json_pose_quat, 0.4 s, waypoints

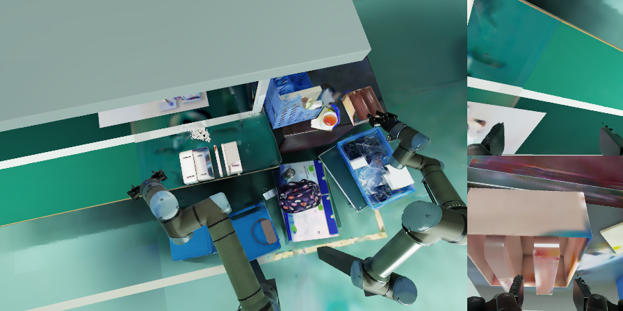R 851 -463 134, 76 13 -64, -17 99 0, 50. L 637 719 420, 43 47 -77, -51 83 22, 88. Camera 461 381 1378, 22 -3 -97, -16 -99 0
{"right": {"position": [0.851, -0.463, 0.134], "rotation": [0.424, -0.077, 0.902, 0.037], "gripper": 0.050}, "left": {"position": [0.637, 0.719, 0.420], "rotation": [0.281, -0.218, 0.915, 0.188], "gripper": 0.088}}

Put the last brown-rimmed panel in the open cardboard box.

{"done": true}
